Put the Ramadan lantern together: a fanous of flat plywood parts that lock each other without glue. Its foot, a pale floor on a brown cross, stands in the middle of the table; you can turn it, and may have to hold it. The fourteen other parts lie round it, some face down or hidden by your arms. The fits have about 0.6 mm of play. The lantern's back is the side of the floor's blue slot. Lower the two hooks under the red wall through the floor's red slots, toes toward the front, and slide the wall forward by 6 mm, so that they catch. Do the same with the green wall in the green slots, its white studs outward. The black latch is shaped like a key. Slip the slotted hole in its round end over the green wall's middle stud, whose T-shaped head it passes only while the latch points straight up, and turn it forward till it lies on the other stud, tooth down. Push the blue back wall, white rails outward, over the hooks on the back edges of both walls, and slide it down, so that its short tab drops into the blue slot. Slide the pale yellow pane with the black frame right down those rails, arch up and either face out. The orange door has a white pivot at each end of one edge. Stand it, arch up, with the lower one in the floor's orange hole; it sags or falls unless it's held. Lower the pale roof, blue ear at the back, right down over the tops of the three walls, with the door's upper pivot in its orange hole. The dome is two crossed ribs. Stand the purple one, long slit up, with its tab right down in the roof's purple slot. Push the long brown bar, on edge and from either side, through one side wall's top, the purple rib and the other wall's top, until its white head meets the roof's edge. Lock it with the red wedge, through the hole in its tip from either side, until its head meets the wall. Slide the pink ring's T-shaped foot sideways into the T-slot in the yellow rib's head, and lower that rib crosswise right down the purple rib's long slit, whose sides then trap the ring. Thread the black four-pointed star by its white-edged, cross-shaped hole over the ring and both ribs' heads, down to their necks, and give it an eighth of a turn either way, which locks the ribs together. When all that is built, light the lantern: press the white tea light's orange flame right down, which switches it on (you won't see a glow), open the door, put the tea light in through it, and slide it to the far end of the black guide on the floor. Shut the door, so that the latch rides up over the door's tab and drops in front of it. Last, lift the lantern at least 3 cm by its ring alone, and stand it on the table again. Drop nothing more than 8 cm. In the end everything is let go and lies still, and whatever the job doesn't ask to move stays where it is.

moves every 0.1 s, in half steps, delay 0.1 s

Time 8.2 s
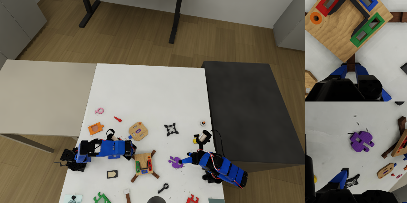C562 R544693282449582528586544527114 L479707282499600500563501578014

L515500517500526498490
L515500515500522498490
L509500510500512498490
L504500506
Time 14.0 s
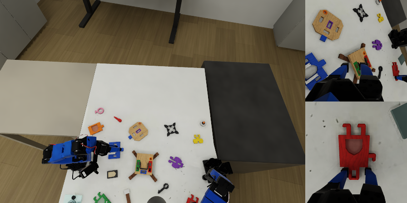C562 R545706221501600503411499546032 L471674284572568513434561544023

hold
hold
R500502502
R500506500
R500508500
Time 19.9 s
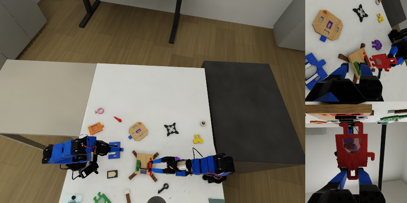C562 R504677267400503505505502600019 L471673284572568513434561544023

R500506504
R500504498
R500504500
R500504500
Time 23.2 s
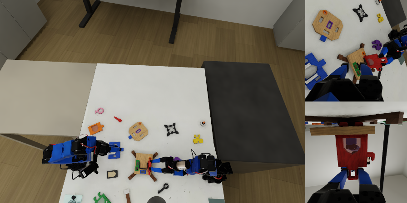C562 R503684268400498506506503600019 L471673284572568513434561544023

hold
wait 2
R498506504502502498490
R496508508504504496490
R497506510504504496490
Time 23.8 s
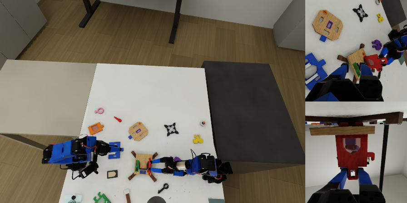C562 R503684267400498505505503600019 L471673284572568513434561544023

R501506514502506496490
R503502516502506498490
R503498516502506498490
R503500518502508498490
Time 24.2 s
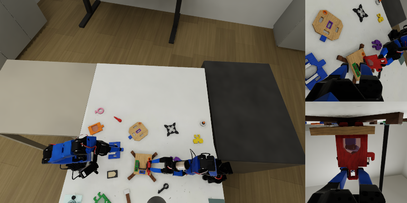C562 R503684267400498506505502600019 L471673284572568513434561544023

R505502518502508498490
R505502516502506498490
R503500516502506498490
R503500514
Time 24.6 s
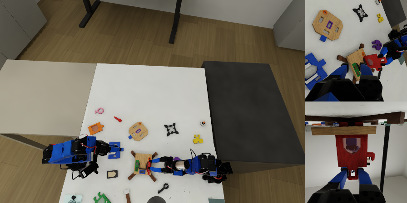C562 R503684268400499506506502600019 L471673284572568513434561544023

R503502512
R503500512
R502500508
R502500506
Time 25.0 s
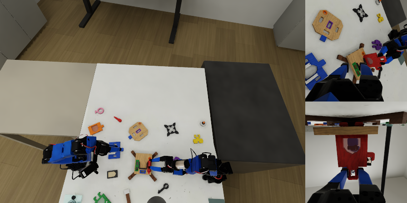C562 R503684269400500508508502600019 L471673284572568513434561544023

hold
hold
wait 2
R498502496500498502490
R496504492
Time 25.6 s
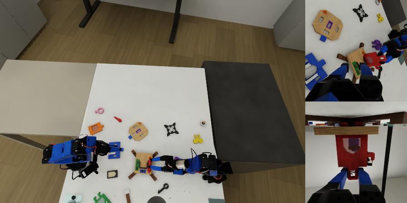C562 R503684269400500508508501600019 L471673284572568513434561544023

R496504498
R496504502500500500490
R498502504500502500490
R498502506
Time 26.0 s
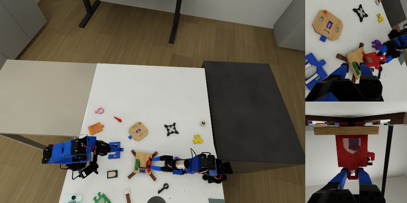C562 R503684270400499509509501600019 L471673284572568513434561544023

R500504498500500498490
R501502490498496498490
R502502492
R502502500500500496490
R500500506500502498490
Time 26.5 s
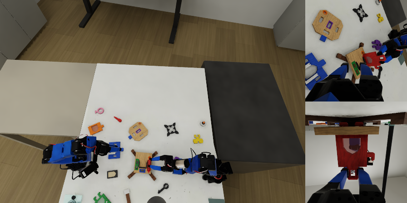C562 R503684270400499509509501600019 L471673284572568513434561544023

R500502504
hold
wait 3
R500500502500500500514 L504500494496500498507
R500500502500500500509 L507500488492500498507
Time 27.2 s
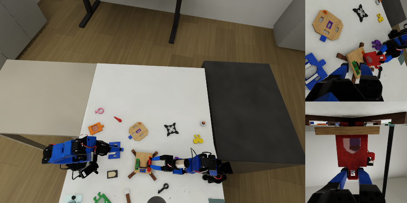C562 R503684270400500510510501600020 L471673284572568513434562543024

R500500502500500500507 L513510473476496507505
R498494498 L520518459463490514500
R500490498500498506500 L521526445455484522500
R504486498500500508500 L521530437453480526500
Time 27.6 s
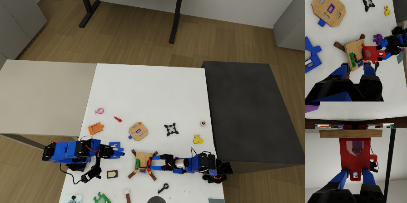C562 R503685271401502511511501599027 L473676278565576502426563524030

R518486495500500502500 L514532431458476532500
R530484494500500496500 L508534429462474536500
R536480494497500488500 L500534426470472538500
R538480494497500480500 L496534424476470539500
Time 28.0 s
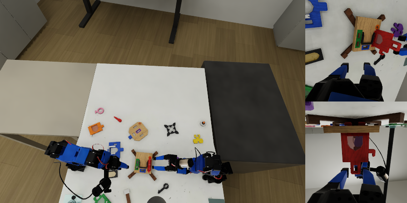C562 R508684271401505511511501599027 L477683264548587488412546488030

R534480494497500474500 L488534425482470539500
R532482494496500470500 L482534425490468539500
R530474494497500474500 L474532425496466538500
R528468495497500476500 L470532425500464534500
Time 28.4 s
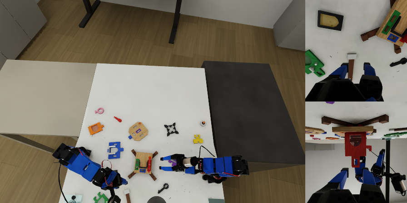C562 R517681270406533510511501599027 L474691246522596486411514456030

R528464495497500478500 L462532426506464532500
R530466494497500478500 L456532428512464529500
R530474494497500472500 L455526438513468523500
R530474494497500472500 L457522448515472517500
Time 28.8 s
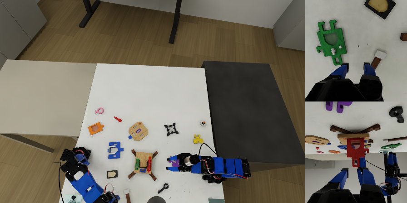C562 R523678269415551509512501599027 L467696233506600494424500435030

R526474497497500476500 L472512467511484509500
R522478497497500480500 L485508483504494504500
R512482497499500490500 L494502494
R504486498 L496502498
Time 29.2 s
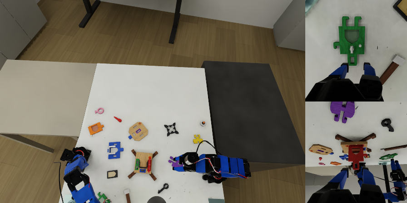C562 R528674269426567508512501599027 L462699227500600499432500427030

R502492498 L496500500
R500494498 L496500500
R500492498 L496500500
R500494498 L496500500
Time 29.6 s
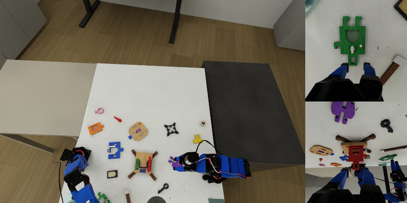C562 R528674269427568508512501599027 L462699227500600499432500427030

R500494498
R500494498
R500496498
hold
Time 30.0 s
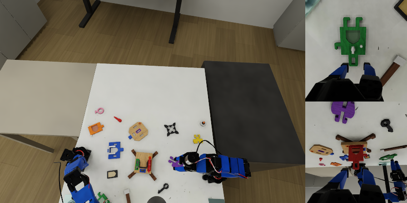C562 R528674269427568508512501599027 L462699227500600500432500427030

hold
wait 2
L498506500
L498512500
L498522500
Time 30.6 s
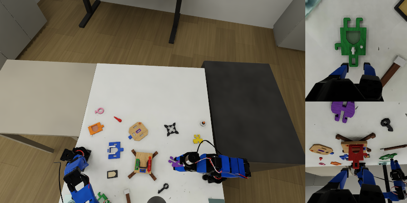C562 R528673269426567508512501599027 L462699227499600501432500427030

L498528496
L496524498
L498516498500502500500
L500514498
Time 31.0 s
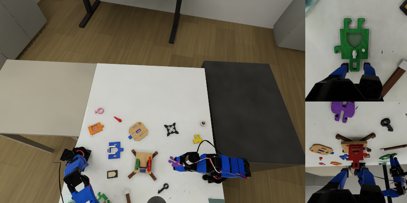C562 R528673269426567508512501599027 L461703227499600500432500427030

L500516500
L500518502
L500518500
L508510506500500500490
